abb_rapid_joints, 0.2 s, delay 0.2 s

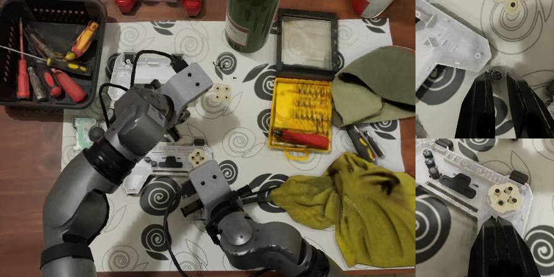R joints -29 -16 35 -30 65 63 -51, 259 21 16, 63 40 -66, 53 -85 -1, 0. L joints -77 30 -48 25 -27 77 -35, 370 59 24, 25 -29 -93, -76 -65 0, 15. Camera 163 5 812, 20 1 -98, 4 -100 0
T_ROB_R: MoveAbsJ [-28.7,-16.4,34.9,-29.6,65.2,63.2,-51.5], vmax, fine, tool0;
T_ROB_R: g_MoveTo 0.0;
T_ROB_L: MoveAbsJ [-77.3,29.9,-47.8,24.7,-26.7,77.2,-35.1], vmax, fine, tool0;
T_ROB_L: g_MoveTo 14.7;

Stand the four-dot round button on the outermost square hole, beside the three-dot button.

T_ROB_R: MoveAbsJ [-28.8,-16.4,34.9,-29.4,65.5,63.7,-51.9], vmax, fine, tool0;
T_ROB_L: MoveAbsJ [-76.1,29.4,-47.2,24.8,-26.7,77.1,-33.8], vmax, fine, tool0;
